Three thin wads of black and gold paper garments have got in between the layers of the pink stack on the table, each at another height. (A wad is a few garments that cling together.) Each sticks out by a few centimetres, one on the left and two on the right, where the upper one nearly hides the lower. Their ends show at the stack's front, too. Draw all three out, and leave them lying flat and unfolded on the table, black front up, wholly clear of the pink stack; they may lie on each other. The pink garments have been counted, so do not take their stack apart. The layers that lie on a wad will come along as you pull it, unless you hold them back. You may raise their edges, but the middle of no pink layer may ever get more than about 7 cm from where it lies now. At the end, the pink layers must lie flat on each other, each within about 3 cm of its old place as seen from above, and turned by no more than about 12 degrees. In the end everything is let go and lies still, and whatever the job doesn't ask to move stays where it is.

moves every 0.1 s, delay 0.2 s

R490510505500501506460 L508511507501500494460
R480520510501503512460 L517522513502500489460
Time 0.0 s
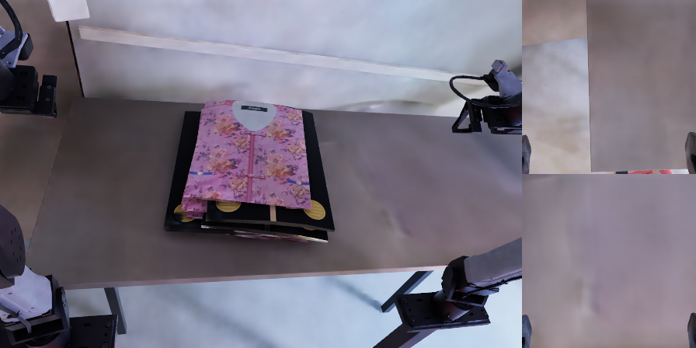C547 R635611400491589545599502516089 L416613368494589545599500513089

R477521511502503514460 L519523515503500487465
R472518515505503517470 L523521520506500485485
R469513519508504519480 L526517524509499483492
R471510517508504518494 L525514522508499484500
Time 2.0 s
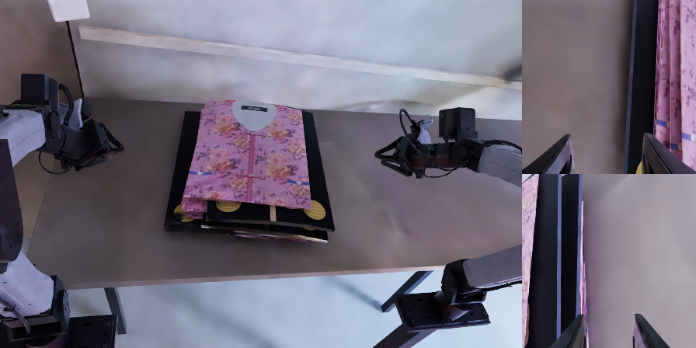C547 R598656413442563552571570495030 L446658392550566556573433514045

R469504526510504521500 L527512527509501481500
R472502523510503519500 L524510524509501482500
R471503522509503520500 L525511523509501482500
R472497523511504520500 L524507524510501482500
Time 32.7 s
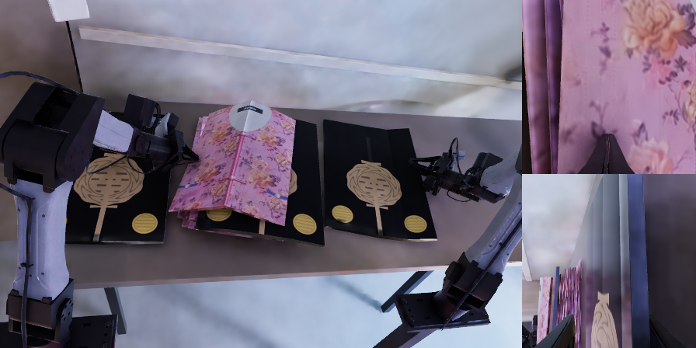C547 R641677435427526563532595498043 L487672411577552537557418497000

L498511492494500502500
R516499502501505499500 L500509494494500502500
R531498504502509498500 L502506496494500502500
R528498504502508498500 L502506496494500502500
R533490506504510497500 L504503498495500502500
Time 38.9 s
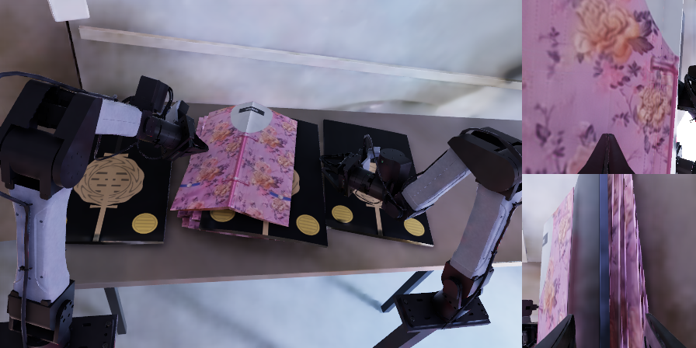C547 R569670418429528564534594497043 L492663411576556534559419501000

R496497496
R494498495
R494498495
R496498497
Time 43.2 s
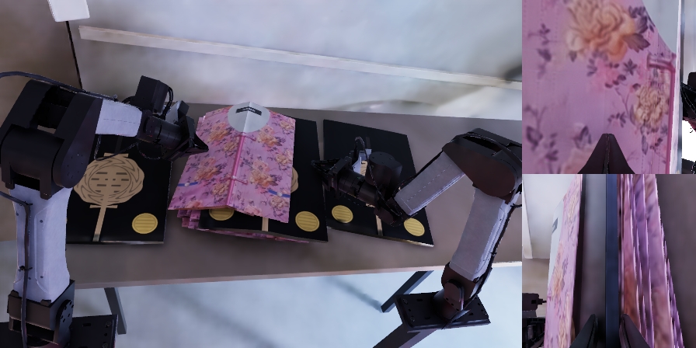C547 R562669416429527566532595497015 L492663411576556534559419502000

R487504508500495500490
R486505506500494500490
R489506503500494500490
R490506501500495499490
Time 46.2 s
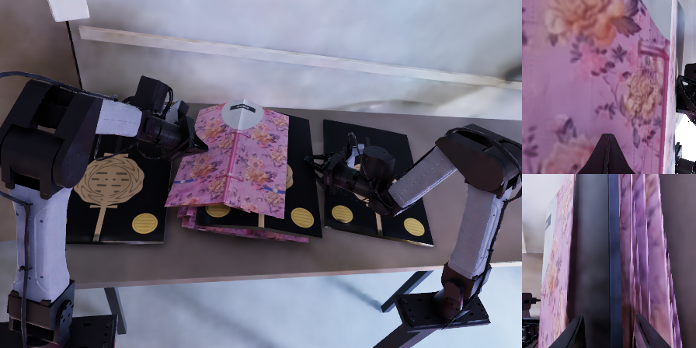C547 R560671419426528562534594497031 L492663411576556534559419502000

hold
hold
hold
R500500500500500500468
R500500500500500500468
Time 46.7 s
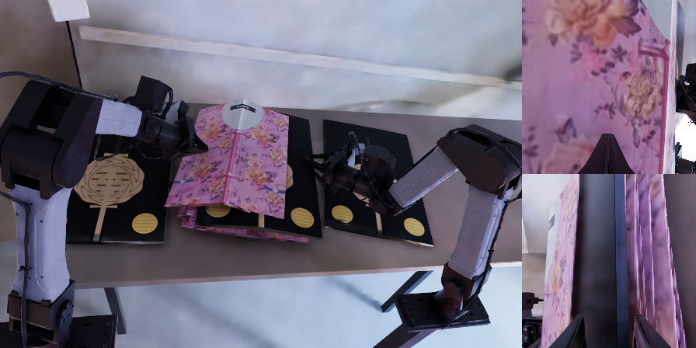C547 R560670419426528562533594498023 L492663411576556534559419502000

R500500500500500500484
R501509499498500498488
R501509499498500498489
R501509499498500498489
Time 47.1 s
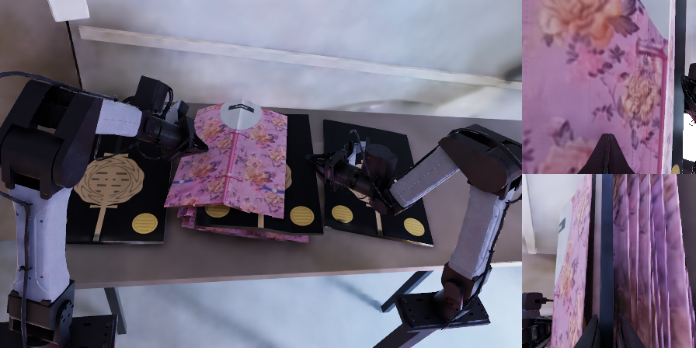C547 R559668420426525562531595499011 L492663411576556534559419502000

R501509499498500498490
R501509499
R501509499
R501509499
R501508499
R500508499
R500508499
R501507499
R501507499
R501506499
R500506499
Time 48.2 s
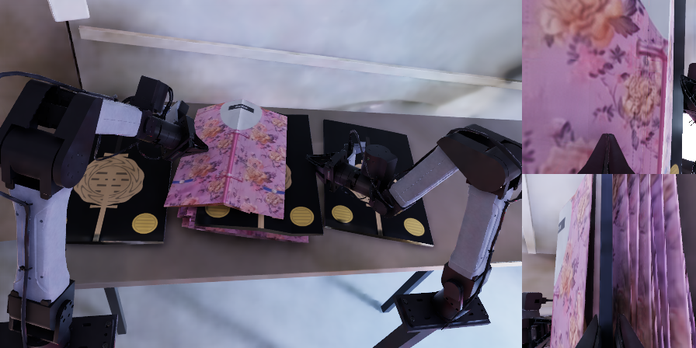C547 R559668420426525562531595499010 L492663411576556534559419502000

R504502500499500502490
R507497501499499507490
R512495502499499510490
R515493503499499511490
R514491502499499510490
R513491503499500508490
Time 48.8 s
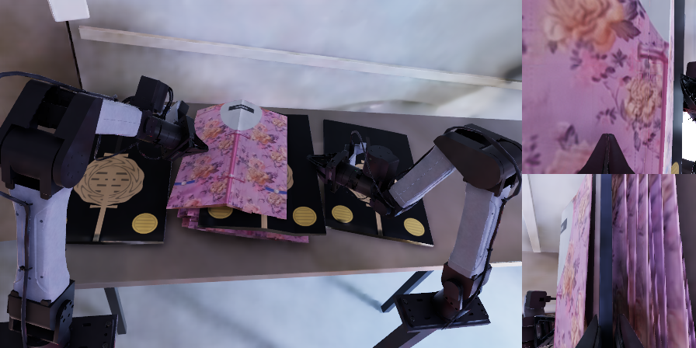C547 R561669420423521560526597499010 L492663411576556534559419502000

R511490503500500507490
R511490504500500507490
R511489504501500507490
R512489504501500508490
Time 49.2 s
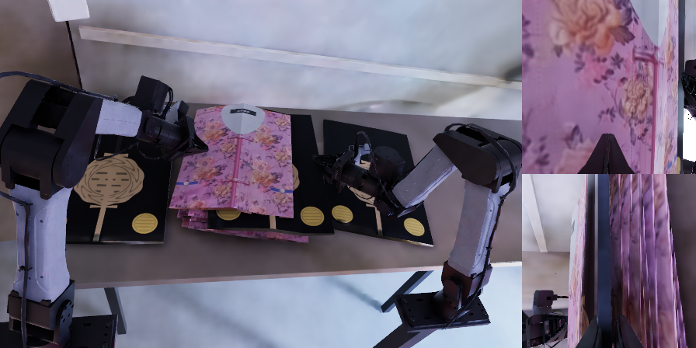C547 R565669421421519558522597498010 L492663411576556534559419502000

R511488504501501507490
R508488503501501507490
R505487502501502506490
R503487502501502506490
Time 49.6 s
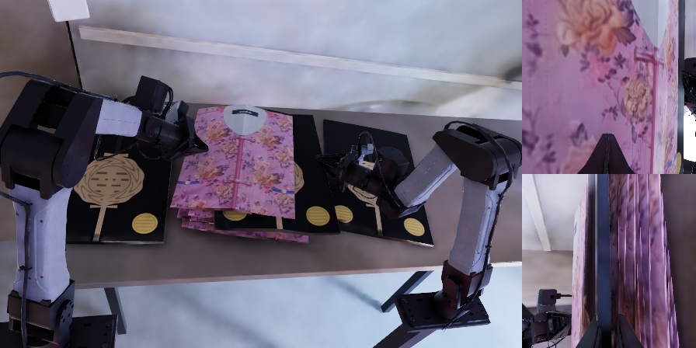C547 R567669422420518557520598498010 L492663411576556534559419502000

R503487502501502505490
R503487502501502505490
R503487502501502505490
R503487502501502505490
R502488502501502504491
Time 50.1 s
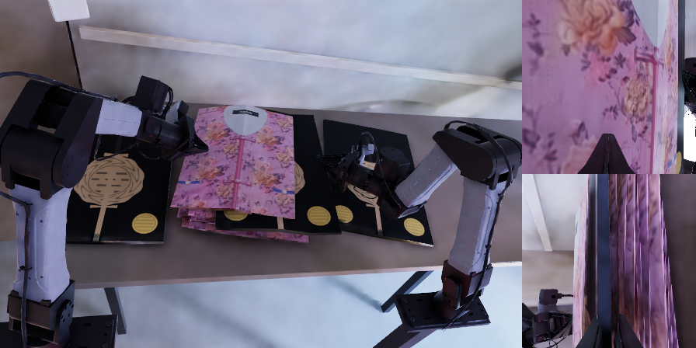C547 R567669422420517557519598498010 L492663411576556534559419502000

R501489502502501503491
R500489502502501502491
R500490502503501502491
R500490502503501501491
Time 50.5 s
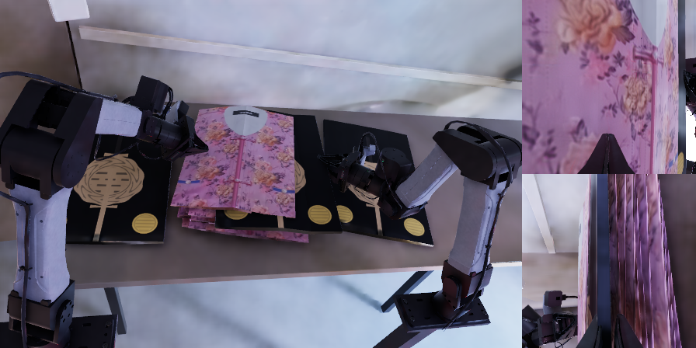C547 R567669422420516558517598496009 L492663411576556534559419502000

R500491502503500501491
R500492502503500501491
R499494501
R499495501
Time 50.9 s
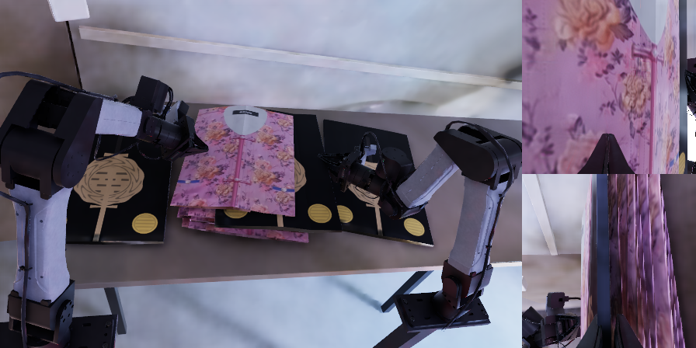C547 R568668422421516559516599496009 L492663411576556534559419502000

R498495501
R498495501
R498495501
R498495501
R499496501
R499497501
R499497501
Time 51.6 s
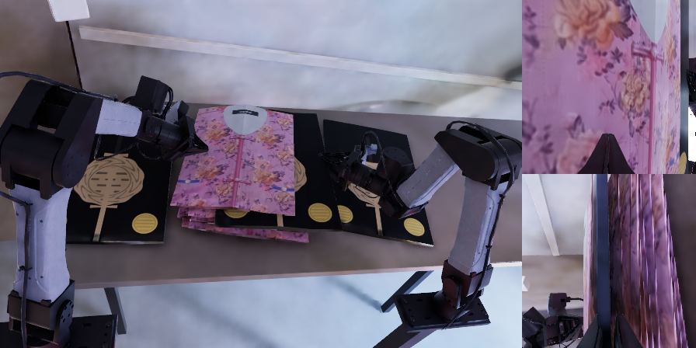C547 R568667423421515559516599496009 L492663411576556534559419502000

R499498500
R499498500
R499498500
R506499502 L501501501
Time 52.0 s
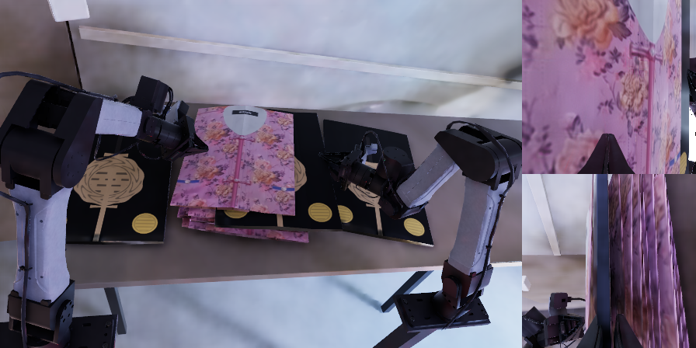C547 R568667423421514559516599497009 L492663411576556534559419502000

R512500502 L501502501
R515500503 L501503502
R511501501 L502502502
R508502498 L502502502
R507502496 L502500503
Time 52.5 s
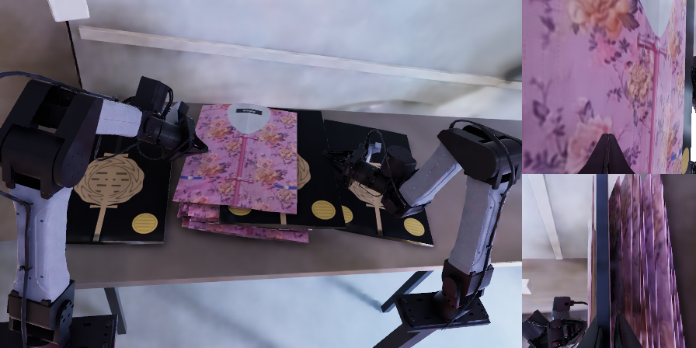C547 R572666425422513561515599497009 L492664411575557533559420502000

R508503496 L502500503
R509503496 L503500503
R509505495 L503501503
R507505494 L503501503
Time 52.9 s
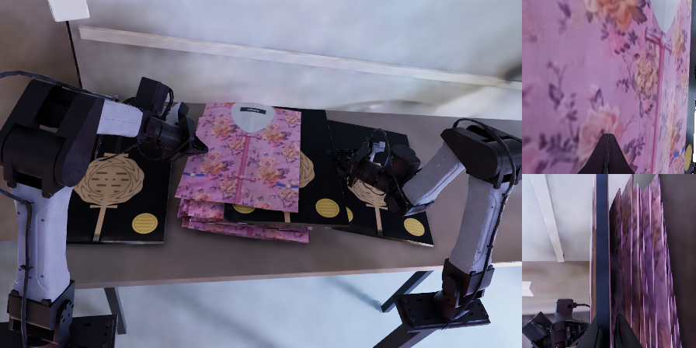C547 R574666426422513561514599498009 L492664412575557533559420502000

R505506493 L503500503
R502506493 L503498503
R500506492 L503498503
R500506492 L503498503
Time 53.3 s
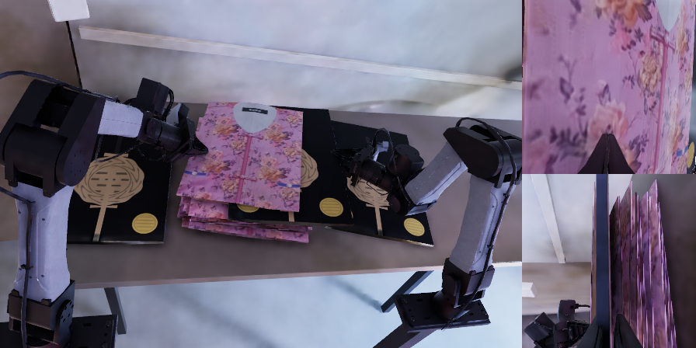C547 R576666426422512561514599498009 L492665412575557533560420503000

R500506493 L502498502
R500506493 L502499501
R499505493
R499504495
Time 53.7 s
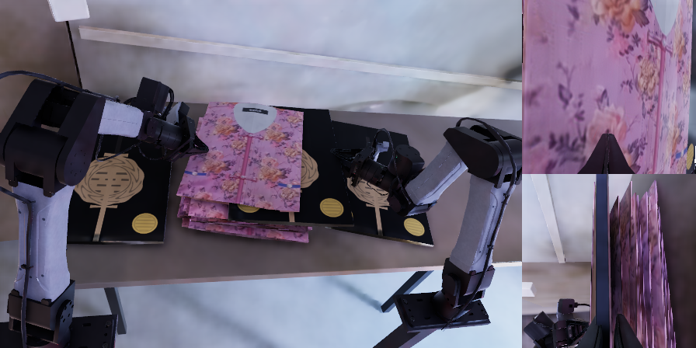C547 R576666426422513561515599498009 L492665413575556534559420502000

R499502497
R499501498
hold
hold
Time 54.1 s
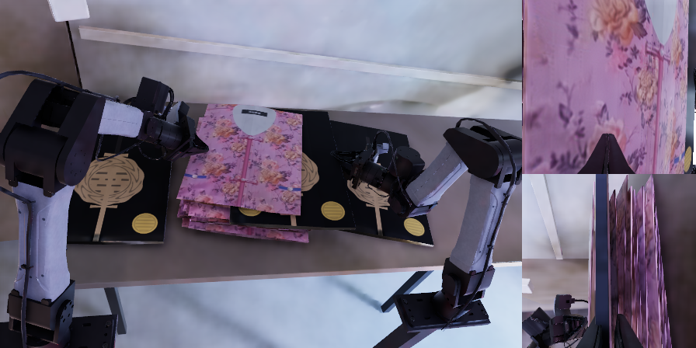C547 R576667425421513559515599498010 L492665413575556534559419502000

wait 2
L503505502
L507510503
L507516503
L507518500
L504516499
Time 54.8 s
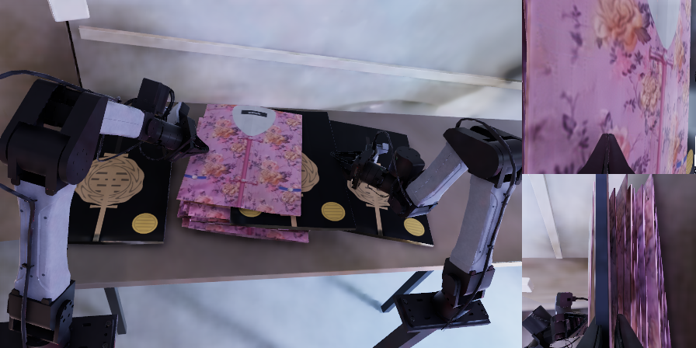C547 R576667425421514559515599498010 L493668414575556534559420502000

L502516497
L500518494
L499519491
R509500502 L499519490496500501500
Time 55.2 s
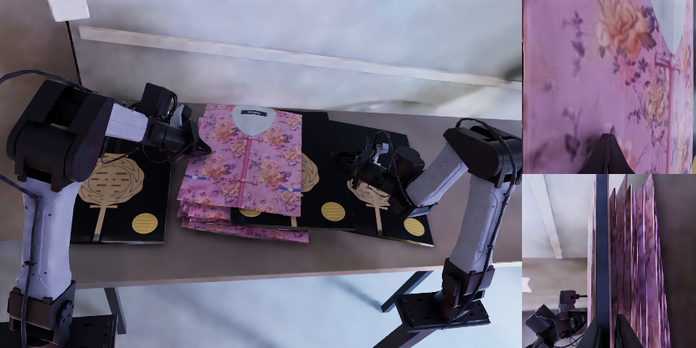C547 R576667425421514559515599498010 L494669416576554536558419500000

R519500503500500498491 L499518490495500501500
R531501504 L499518490495500502500
R537501505500500496491 L499517489495501502500
R541503505500500495491 L499516489495501502500
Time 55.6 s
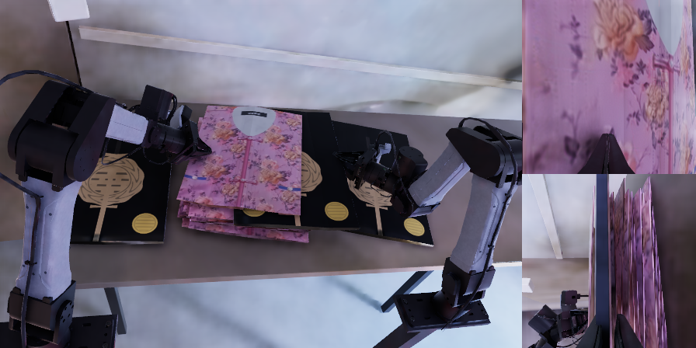C547 R583666426421514559516599498010 L494669416576554537558419499000

R542504504499499495491 L499516489495501502500
R531506501499498496491 L499515489495501502500
R530507501499497496491 L499514490495501502500
R532507502499497496491 L499513490495501502500
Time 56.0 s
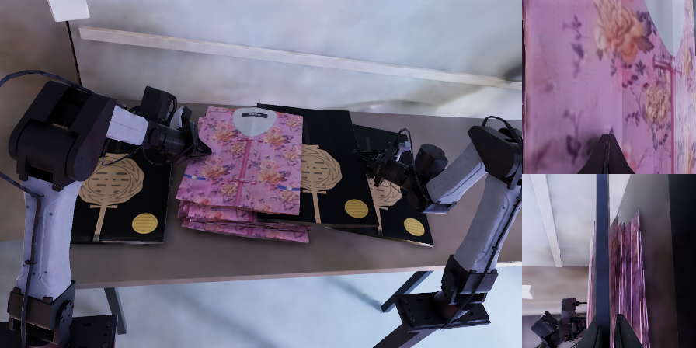C547 R596666428423516562518598498010 L494670416576553537558419499000

R530505503499497496491 L499512491495501502500
R534504505500498496491 L499512491495500502500
R535506505499498495491 L499510492496500502500
R533507505499498496491 L500509493496500501500
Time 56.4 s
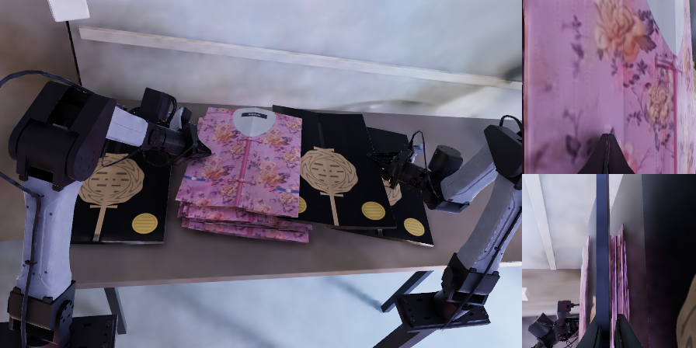C547 R607667429424518562521598498010 L494670415576554537558419498000

R536509505499498495491 L500509493496500501500
R536511504499498495491 L500509493496500502500
R534512503498498496491 L500509493495500502500
R536515503497499496491 L500509493495500502500
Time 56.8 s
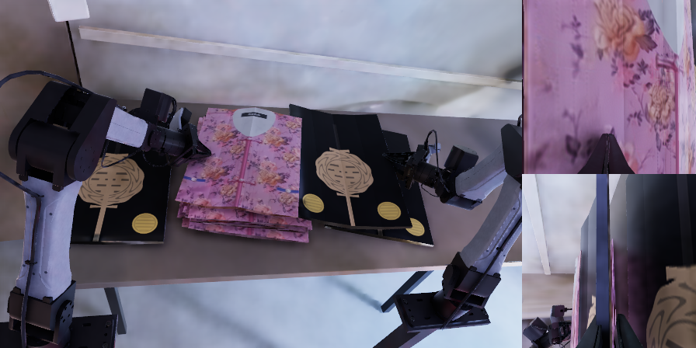C547 R621668432426521563527596500010 L494671415576553537558419498000

R535518502496499497491 L500509493495500502500
R531521501495499498491 L500508493495500502500
R527523500494498499491 L500508493495500502500
R521522498494498501491 L500509493495500502500
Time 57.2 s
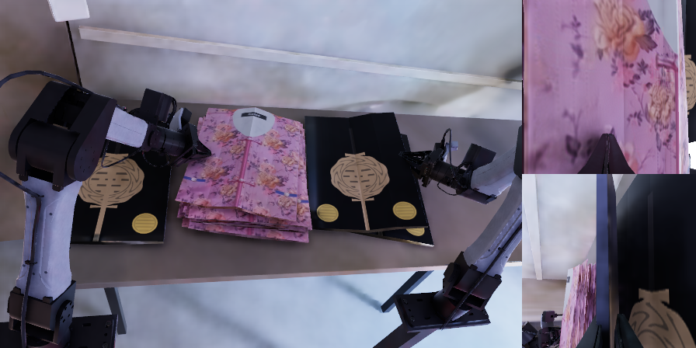C547 R634668435428524566532595501010 L494671415576553537558419498000

R517519498494497501491 L500508493495500502500
R514518498495498502491 L500508493495500502500
R507516498495498502491 L500508494495500502500
R505515497495498503491 L499508494495500502500
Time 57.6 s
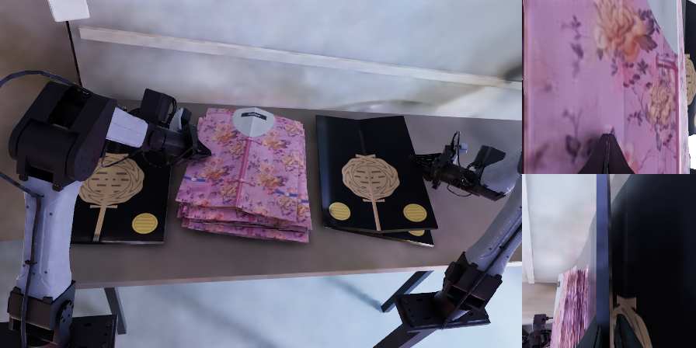C547 R640670436429526566535594501010 L494671415576553537558419498000

R505513498495498503491 L499509493495500502500
R507512499496498503491 L500508494495500502500
R508512499496498504491 L500508494495500502500
R508513499495498504491 L500509493495500502500
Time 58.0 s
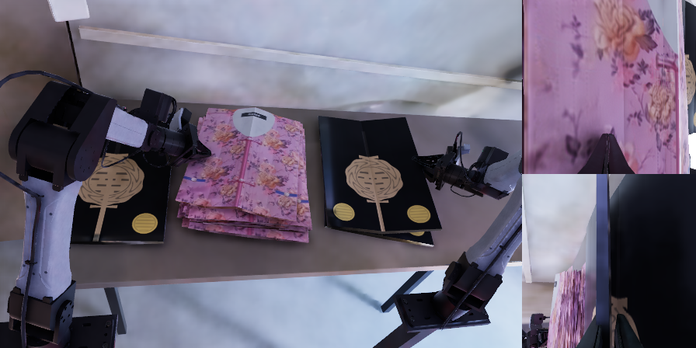C547 R642671436429527565535594500010 L494671415576553537558419498000

R507513499495498504491 L499508494495500502500
R504512499496498504491 L500508494495500502500
R501511498496498504491 L500508494495500501500
R499512497496498504491 L500508494495500502500
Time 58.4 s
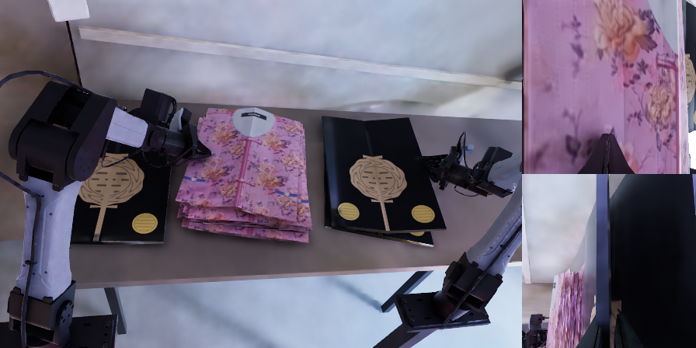C547 R645671436429527565535594500010 L494671415576553537558419498000

R498511498496498504491 L500508494495500502500
R499511498496498504491 L499508494495500502500
R499510498496499504491 L500508494495500502500
R499509498496499504491 L500508494495500501500
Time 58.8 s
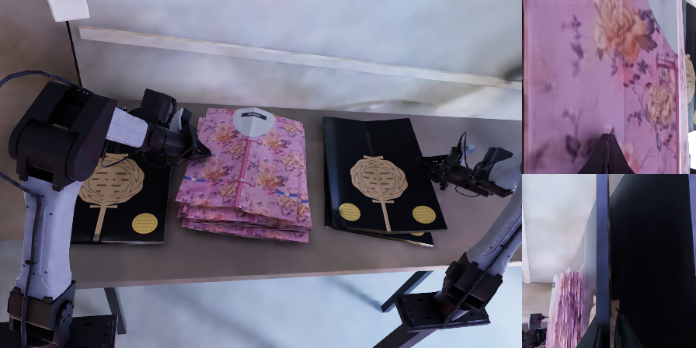C547 R645672436428527564535594500010 L494671415576553537558419498000

R498505498497499503491 L499508494495500502500
R498503499498500502491 L500508494496500502500
R498502499 L500508494496500501500
R499502499 L499508494495500502500
